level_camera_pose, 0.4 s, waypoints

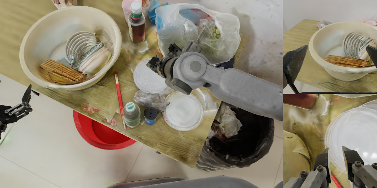R 32 857 412, -33 83 44, 76 51 -39, 22. L -357 686 276, 12 28 95, 99 2 -13, 88. Camera 962, 0 94 34, 100 0 0
R508714353467583544576551461022 L411672319512528595599502487088

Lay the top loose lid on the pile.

R531713340431553549548584477028
